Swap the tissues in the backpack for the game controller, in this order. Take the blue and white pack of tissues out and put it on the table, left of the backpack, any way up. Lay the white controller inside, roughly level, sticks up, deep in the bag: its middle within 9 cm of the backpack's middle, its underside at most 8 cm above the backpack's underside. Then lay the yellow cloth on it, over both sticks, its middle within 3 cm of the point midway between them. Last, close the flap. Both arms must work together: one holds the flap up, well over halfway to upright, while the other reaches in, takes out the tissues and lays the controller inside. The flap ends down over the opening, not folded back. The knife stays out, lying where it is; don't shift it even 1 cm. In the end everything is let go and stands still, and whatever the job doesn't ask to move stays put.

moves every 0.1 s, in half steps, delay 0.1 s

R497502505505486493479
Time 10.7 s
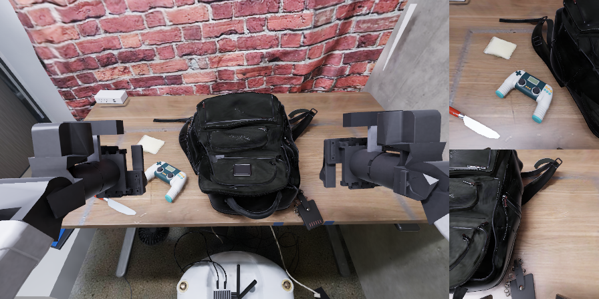C547 R562603324498566575600499503073 L440602322499565576600500501073

R492506512510474487479
R490510516516462482489
R488518514517454479509
R487524516514452476500
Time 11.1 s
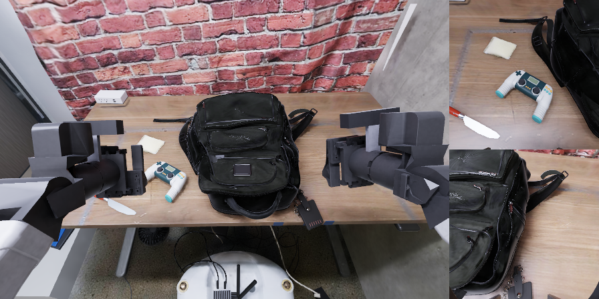C547 R561602326492561579598493516054 L440602322499565576600500501073

R488522520516450475500
R485520520517450476500
R487522518517448476500
R485520517518448475500
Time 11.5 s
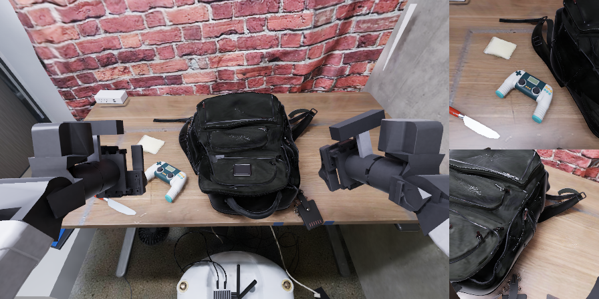C547 R560604329480556580591481537051 L440602322499565576600500501073

R485520517518448475500
R482522517518448475500
R482524517517448476500
R482530517516448475500
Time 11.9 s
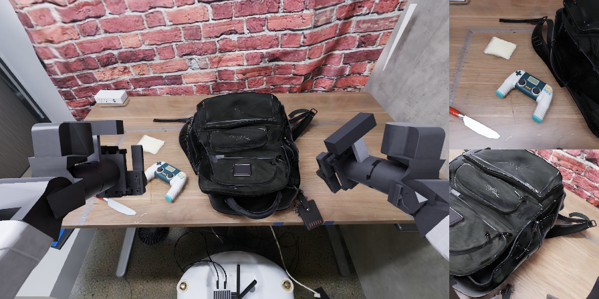C547 R558603332467550580577466553051 L440602322499565576600500501073

R482536517514448476500
R481542515514448476500
R483542514514448476500
R482540512514448476500
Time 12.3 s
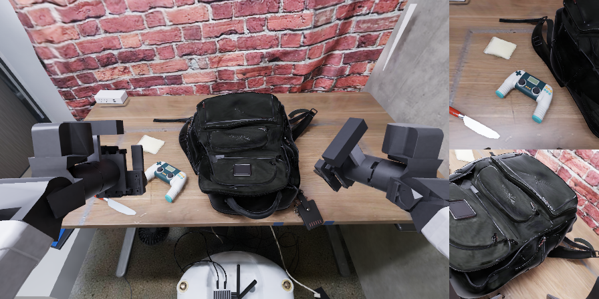C547 R557605335454547575559452565051 L440602322499565576600500501073

R482538512514448476500
R482536512514448476500
R482532512514448476500
R482526512515448478500
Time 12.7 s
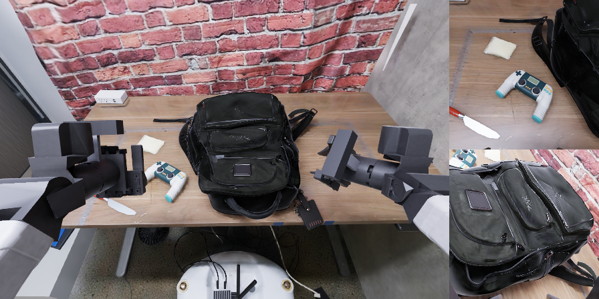C547 R555608338442547567536441572051 L440602322499565576600500501073

R483520511517448476500
R483520508515450478500
R484522505512452480500
R484524500509460485500
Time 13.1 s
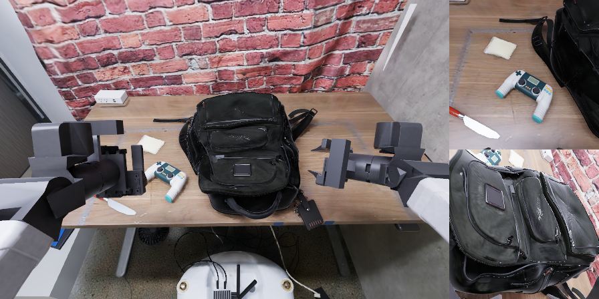C547 R553609341433548557512431571051 L440602322499565576600500501073

R486526498507462487500
R488528497506460485500
R489524499506466488500
R491522495501476492500
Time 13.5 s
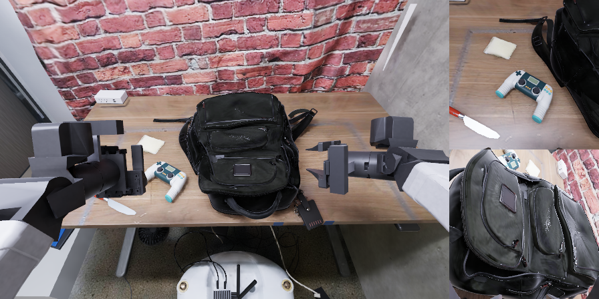C547 R552610343428550548494426567051 L440602322499565576600500501073

R493522488498486497500
R496520488494492499500
R497518492494494502500
R498518494494496502500
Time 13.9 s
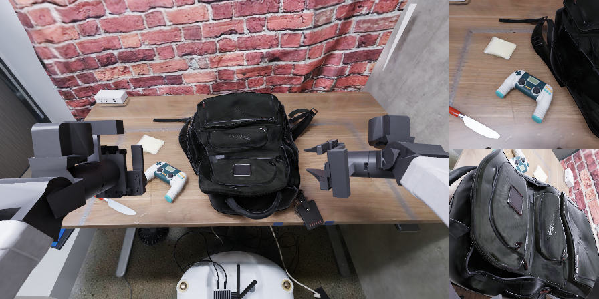C547 R552610342427551546489425565051 L440602322499565576600500501073

R498518494494496502500
R499518496494498502500
R499518496492498503500
R499518496492498503500
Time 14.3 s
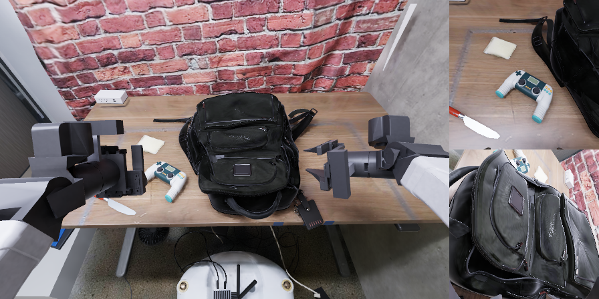C547 R551610342427551545488425565051 L440602322499565576600500501073

R499518496492498503500
R499518496492498503500
R499518496492498503500
R499518496492498503500
R501516494494498502500
R501510494
R500504497
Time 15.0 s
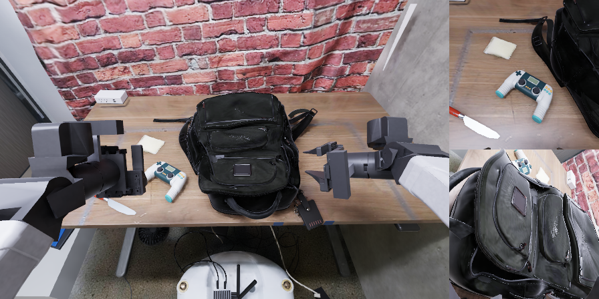C547 R551612342426551544489426567051 L440602322499565576600500501073

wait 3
R496506501
R490510503
R487512506
R485516507
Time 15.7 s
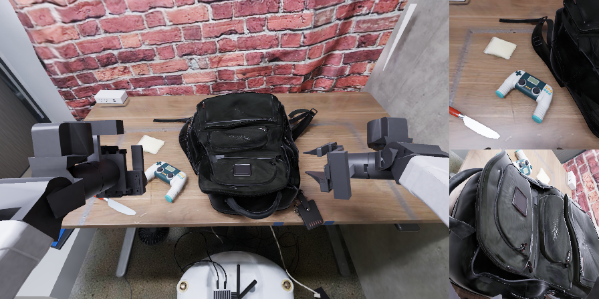C547 R551612342426551544489426566051 L440602322499565576600500501073

R483520508
R481524505
R482530507
R484532505494502499500
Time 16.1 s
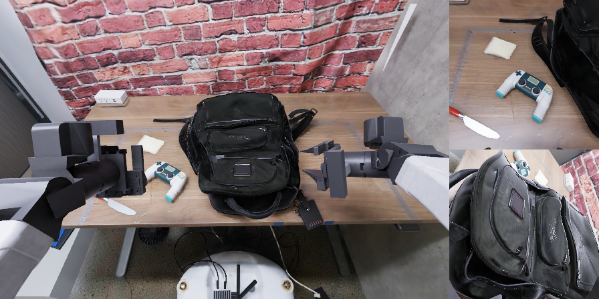C547 R549612343425549544489425565051 L440602322499565576600500501073

R484532505495502497500
R487530506495504497500
R488532504495504497500
R490536503496504498500
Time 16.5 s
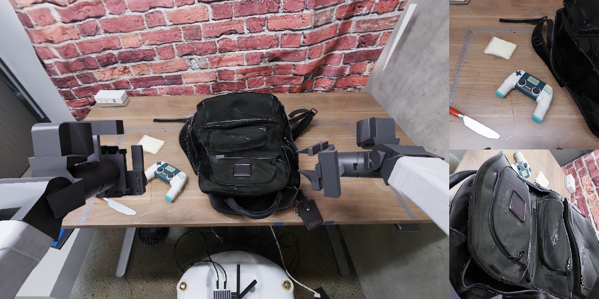C547 R547614344424550543488425566051 L440602322499565576600500501073

R492538503496504498500
R494540502496504498500
R494536502
R494532502
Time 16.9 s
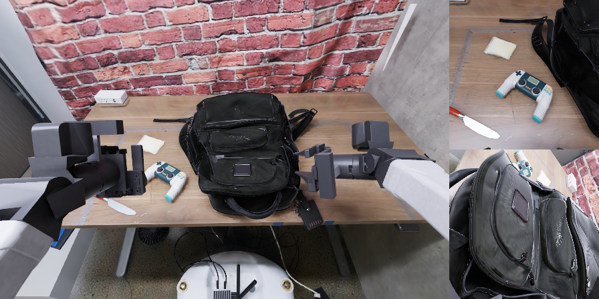C547 R546617345424550543489426566051 L440602322499565576600500501073

R496534501
R496536501
R497536500496502495500
R494536499496502495500
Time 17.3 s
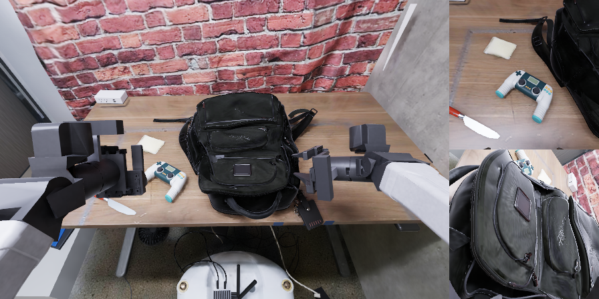C547 R545619345424550543489426566051 L440602322499565576600500501073

R494534499
R496532498
R496536498
R497536500
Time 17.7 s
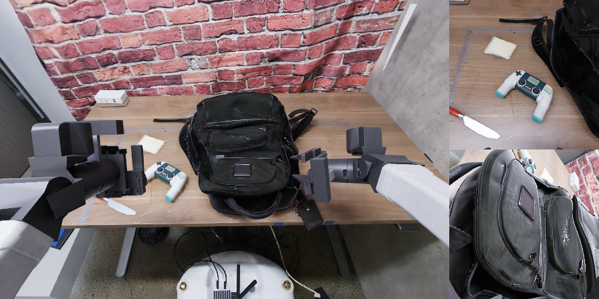C547 R545621345425550543488426566051 L440602322499565576600500501073

R496536498
R496536498
R496536498
R496534498
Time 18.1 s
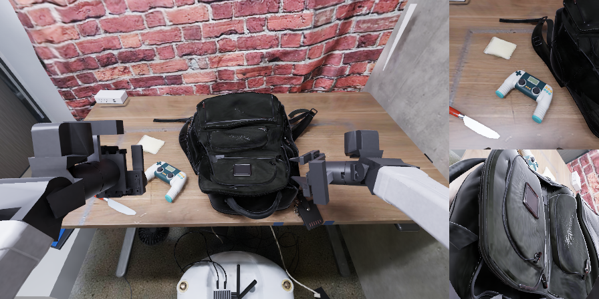C547 R545624345425550543488426566051 L440602322499565576600500501073

R494534499
R494536499
R495534497
R496538495496504498500
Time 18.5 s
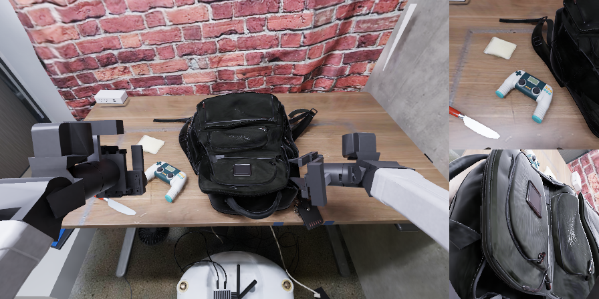C547 R544625346424549543488425565051 L440602322499565576600500501073

R500500500500500500500
R500500500
hold
R496502498
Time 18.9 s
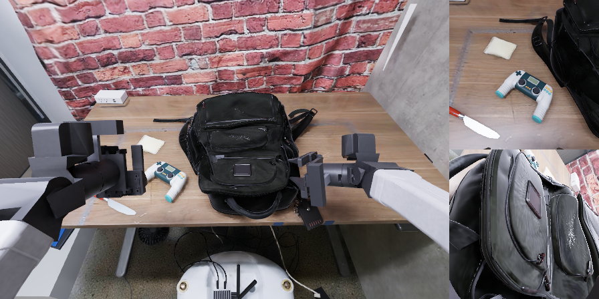C547 R544625346424549543488425565051 L440602322499565576600500501073

R496502498
R497502500
R483504504496502498500
R469504509495502497500
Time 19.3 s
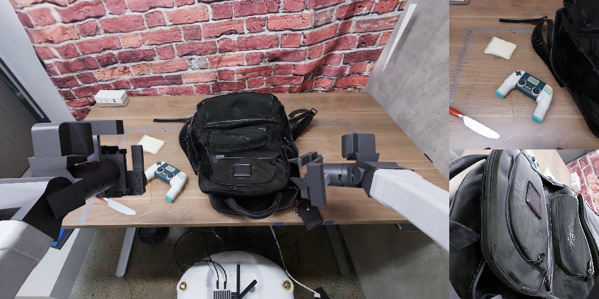C547 R544625346424549543488425565051 L440602322499565576600500501073

R467500513495504497500
R470494516496504495500
R487470516506506508500
R494446515513506520500
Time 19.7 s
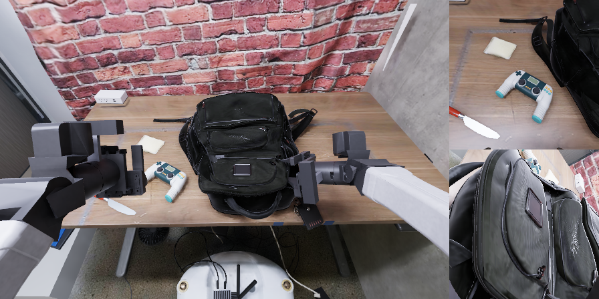C547 R540625347424551541488428568051 L440602322499565576600500501073

R488422517522504531500
R477402516531500539500
R470396524525500544500
R467396532515502547500
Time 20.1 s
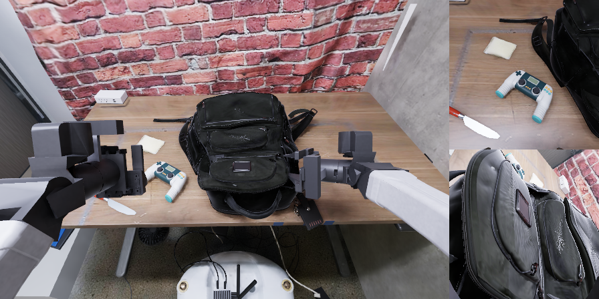C547 R540619349420538547502424565051 L440602322499565576600500501073

R461402538504502550500
R460412540496502552500
R461426541486502550500
R463432540481502546500
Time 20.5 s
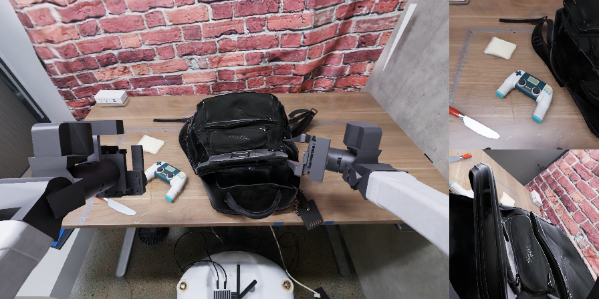C547 R536609355415519549522429567051 L440602322499565576600500501073

R466434537475502543500
R466436535474502541500
R462440533471500541500
R462444530470500539500
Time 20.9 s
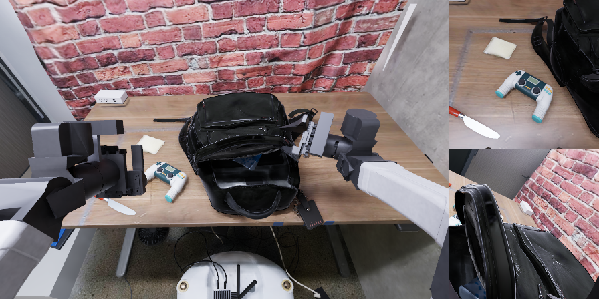C547 R533603362414510550537446575051 L440602322499565576600500501073

R462448530468500541500
R464450531467500539500
R471462521477500529495
R479472509487500518495
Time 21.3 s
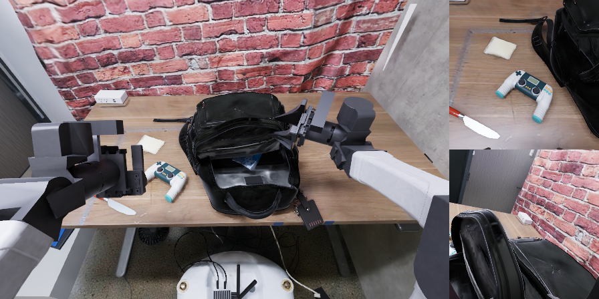C547 R530598367413503549545466582050 L440602322499565576600500501073

R486480501496502511495
R488484502501502507495
R490486503501502504495
R490490500502502503495
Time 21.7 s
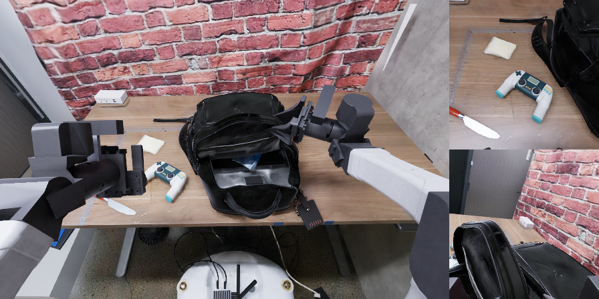C547 R529597366413501548546470584034 L440602322499565576600500501073

R491490502502502503495
R491490502502502503495
R492490503504502502495
R494492502504502502495
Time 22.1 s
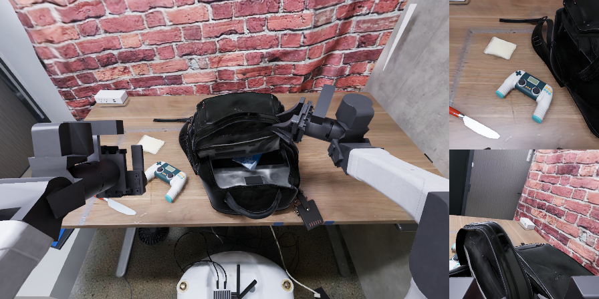C547 R528596366412501548546471584032 L440602322499565576600500501073

R494492502503502500495
R495494504503502500495
R494494502501502502495
R495494504501502502495
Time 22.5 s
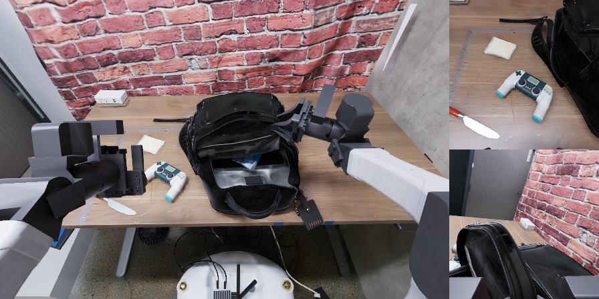C547 R528596366412501548546470584021 L440602322499565576600500501073

R494496505501504502495
R495496504501504502495
R495496504503504500495
R495468509495504504508 L529498505502508506472
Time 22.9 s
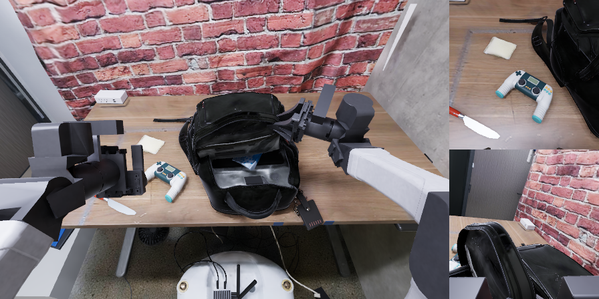C547 R528596366412501548546470584021 L440602322499565576600500501073

R494442515489502509500 L560498511503516510472
R495418522484502512500 L581496518506522513485
R494408528483504514500 L584496522508522517506
R495412532480504513500 L575496527508518519500
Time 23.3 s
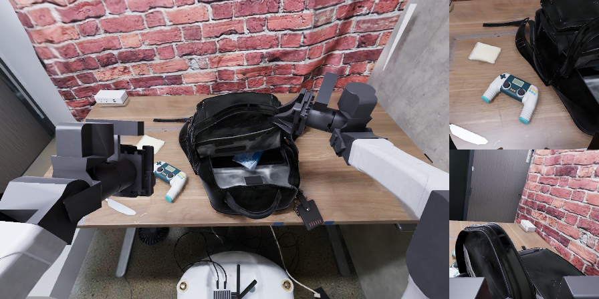C547 R528588369412500547546476586021 L452601323507563577599504488047

R496422534478504515500 L572496530508518519500
R495430545477504513500 L572496530509518521500
R496436552477504513500 L572496530509520521500
R495442555480506511500 L568498528509518521500
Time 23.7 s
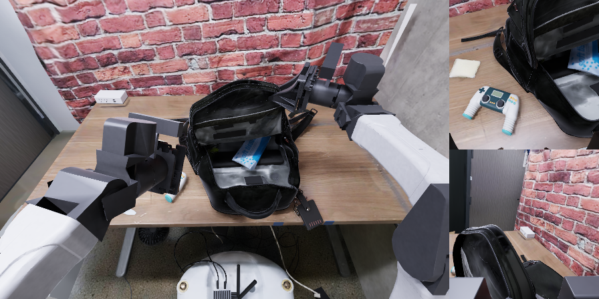C547 R528576377412500547546485587022 L467601326512562578596513475045

R495460532485506510500 L569502529509518518500
R496476511489506506500 L571506528509518518500
R496482501494506505500 L575508530509518518500
R496484501495506504500 L578512530511520520500
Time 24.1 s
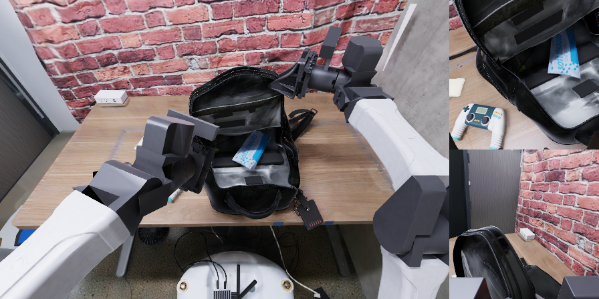C547 R528574381412501547547491588022 L479602328517560578590522463045

R495480504498506504500 L581516530511520520500
R495480504501506504500 L574518528509518518500
R495478504502506503500 L554512523508512514500
R497478505504506502500 L543510522507510512500
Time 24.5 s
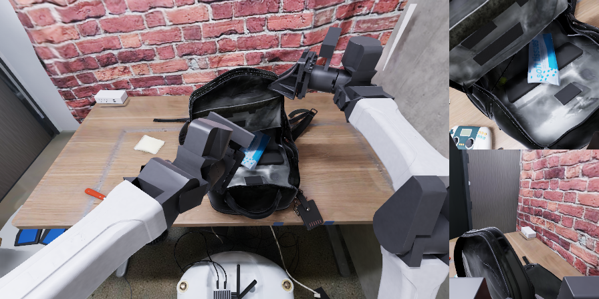C547 R528574381412502547547493588022 L492605331522560577583530453045

R497478505504506502500 L537508521509508511500
R495478504504506502500 L537508521507508509500
R497478505505506503500 L534512517505508509500
R497478505505506503500 L527512514505506509500
